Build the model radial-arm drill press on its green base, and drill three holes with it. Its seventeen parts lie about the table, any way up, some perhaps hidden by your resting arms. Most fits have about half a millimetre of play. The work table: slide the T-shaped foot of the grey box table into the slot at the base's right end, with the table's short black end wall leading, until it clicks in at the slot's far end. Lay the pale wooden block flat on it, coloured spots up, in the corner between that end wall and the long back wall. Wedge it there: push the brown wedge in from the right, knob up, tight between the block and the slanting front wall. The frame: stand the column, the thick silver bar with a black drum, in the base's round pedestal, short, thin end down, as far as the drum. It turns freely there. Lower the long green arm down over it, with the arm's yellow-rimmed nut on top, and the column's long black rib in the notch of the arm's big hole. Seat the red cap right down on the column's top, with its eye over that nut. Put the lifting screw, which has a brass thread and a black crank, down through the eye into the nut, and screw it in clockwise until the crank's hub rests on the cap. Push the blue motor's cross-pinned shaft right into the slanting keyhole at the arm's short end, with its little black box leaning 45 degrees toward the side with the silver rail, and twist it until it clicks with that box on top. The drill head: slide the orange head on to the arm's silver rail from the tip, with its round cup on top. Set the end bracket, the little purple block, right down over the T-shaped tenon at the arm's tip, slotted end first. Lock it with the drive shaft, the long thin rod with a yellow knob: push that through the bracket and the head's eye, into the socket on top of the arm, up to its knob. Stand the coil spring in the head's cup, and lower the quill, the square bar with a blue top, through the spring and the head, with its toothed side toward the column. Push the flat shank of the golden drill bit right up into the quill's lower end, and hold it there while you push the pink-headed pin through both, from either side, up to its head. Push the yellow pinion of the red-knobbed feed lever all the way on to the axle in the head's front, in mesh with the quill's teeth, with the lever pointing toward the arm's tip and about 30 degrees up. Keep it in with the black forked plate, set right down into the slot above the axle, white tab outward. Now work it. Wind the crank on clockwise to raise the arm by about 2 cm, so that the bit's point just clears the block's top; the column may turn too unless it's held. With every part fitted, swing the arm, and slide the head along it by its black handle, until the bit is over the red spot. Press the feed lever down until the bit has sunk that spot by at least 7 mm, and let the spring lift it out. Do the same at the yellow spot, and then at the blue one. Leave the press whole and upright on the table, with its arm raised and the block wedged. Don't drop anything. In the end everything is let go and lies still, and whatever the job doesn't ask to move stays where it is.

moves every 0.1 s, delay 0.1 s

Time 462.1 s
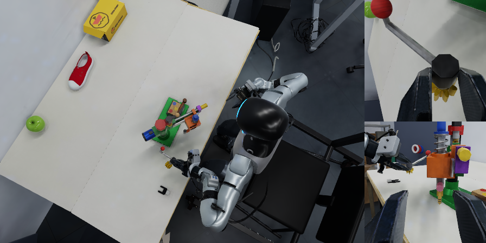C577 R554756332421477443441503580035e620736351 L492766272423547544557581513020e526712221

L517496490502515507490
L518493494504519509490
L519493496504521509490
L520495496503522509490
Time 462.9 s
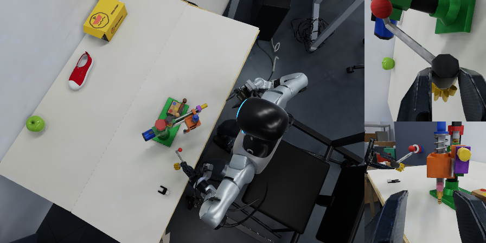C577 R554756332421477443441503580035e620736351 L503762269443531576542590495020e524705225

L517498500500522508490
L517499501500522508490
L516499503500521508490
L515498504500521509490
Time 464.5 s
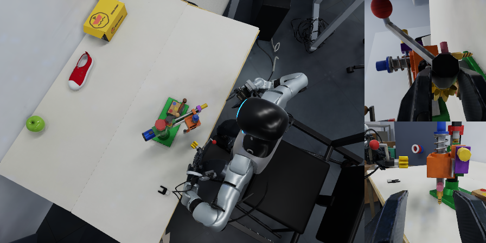C577 R554756332421477443441503580035e620736351 L522757285531517594486598486020e526716220

L502502512498513505490
L500503509497508503490
L499503508498505502490
L497500510500505502490
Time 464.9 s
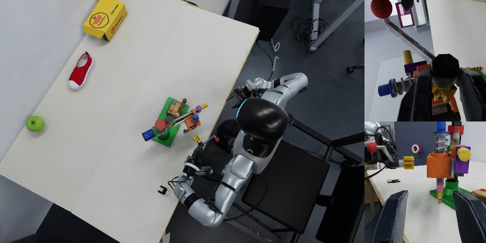C577 R554756332421477443441503580035e620736351 L523757290544521587478597488020e523724222

L497500509500504502490
L496500508499504501490
L496500508500503502490
L496499509500503502490
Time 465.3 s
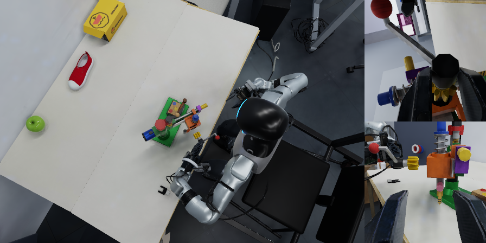C577 R554756332421477443441503580035e620736351 L523757292549521585476596489020e521727224

L497500507500502502490
L496499505
L497499502
L496498502
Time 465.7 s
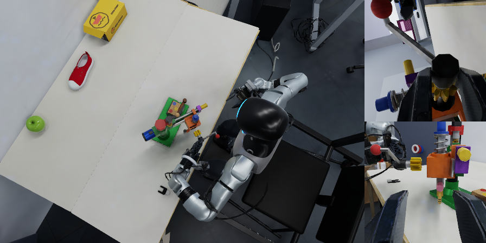C577 R554756332421477443441503580035e620736351 L523757294551523583475596489020e519728225

L496497503
L496497502
L497497502
L498497502
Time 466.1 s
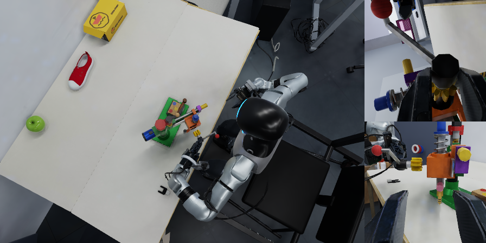C577 R554756332421477443441503580035e620736351 L522757294551523583474596489020e519728225

L498498502
hold
hold
hold
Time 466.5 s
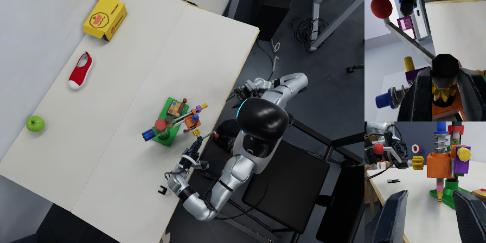C577 R554756332421477443441503580035e620736351 L522757294550522584474596490020e519729226

hold
L499500500500501499490
L498501500499502499490
L499502500
L500503501
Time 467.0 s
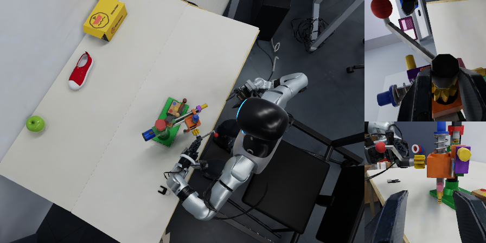C577 R554756332421477443441503580035e620736351 L521756295551522583475596490020e518729226

hold
hold
hold
hold
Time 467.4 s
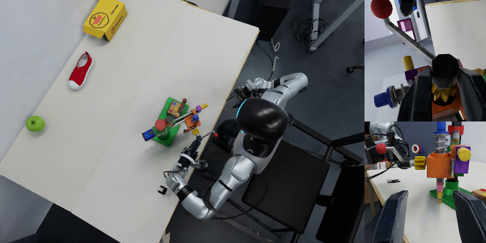C577 R554756332421477443441503580035e620736351 L521757295552523583475596489020e518730227

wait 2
L499500500500499500490
hold
L498500502
L498500503
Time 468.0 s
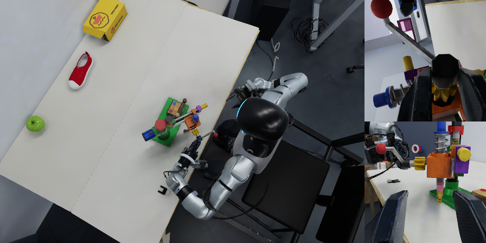C577 R554756332421477443441503580035e620736351 L521757295551523583475596489020e518730227

L497499505
L497500506
L497500506
L497499506
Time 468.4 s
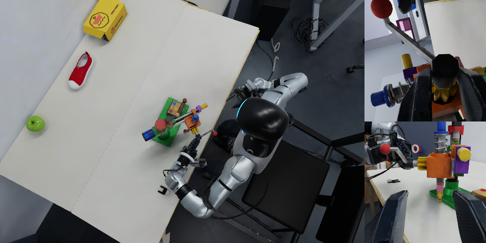C577 R554756332421477443441503580035e620736351 L520757297551523583475596489020e517731228

L497499506501499500490
L497499506
L496498507
L496498508
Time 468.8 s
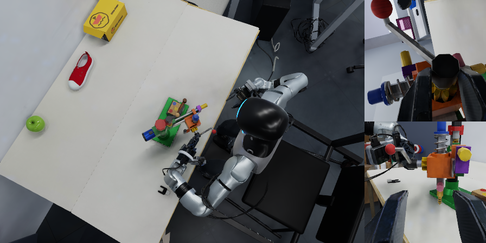C577 R554756332421477443441503580035e620736351 L519757299551523583475596489020e516732230

L497498506
L497498506
L496498507
L496498506
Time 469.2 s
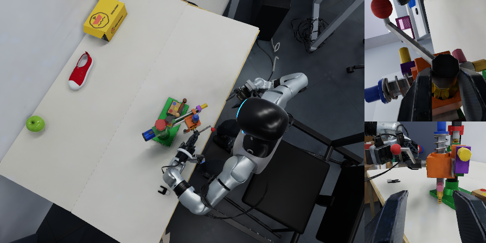C577 R554756332421477443441503580035e620736351 L518757301551523583475596489020e515732231

L497498506
L496498507
L496498508
L497498505
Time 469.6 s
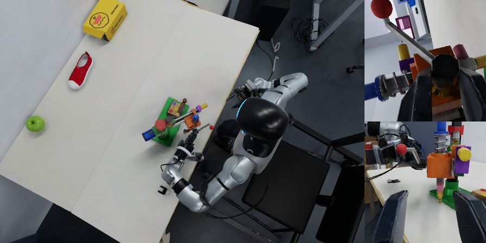C577 R554756332421477443441503580035e620736351 L517757303551523583475596489020e514733233

L499498502
L499498501
L499498501
L499498501
L499498501
L499498501
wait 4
L502500500500500500525
L504502500500501499525
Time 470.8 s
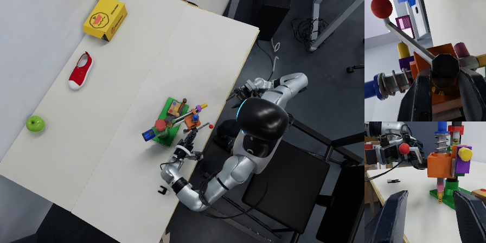C577 R554756332421477443441503580035e620736351 L517756304550523583475596489023e513734234

L504503499499501499521
L503505498
L502506497
L502506497
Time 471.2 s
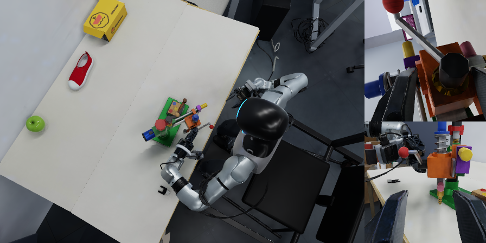C577 R554756332421477443441503580035e620736351 L517756304551521583476597490044e513734234

L502505497
L502505497
L502505498
L501503498
L501502499
hold
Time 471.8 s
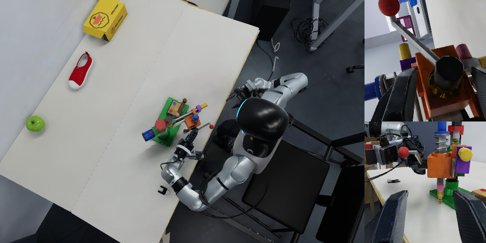C577 R554756332421477443441503580035e620736351 L517757304551522583476596489044e513734234

hold
hold
hold
L493497489501499500490
L486494478501499500490
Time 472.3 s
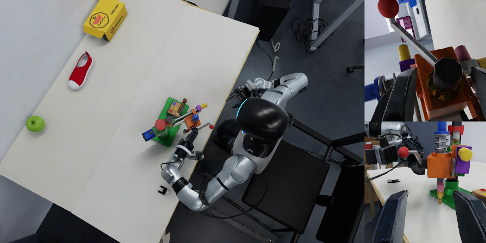C577 R554756332421477443441503580035e620736351 L517757303551522583476596489041e514733232

L483492470507494499494
L484492469513490497500
L487494473517487496500
L488493479518486497500
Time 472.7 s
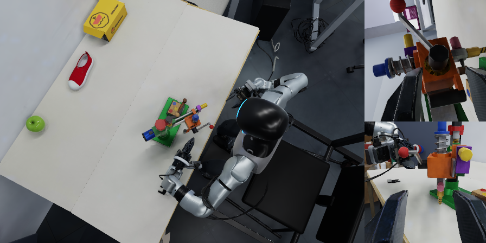C577 R554756332421477443441503580035e620736351 L513756291542509590484599498035e519731227

L490496481516484496500
L490497482515483495500
L489496483514482494500
L489497483513481493500
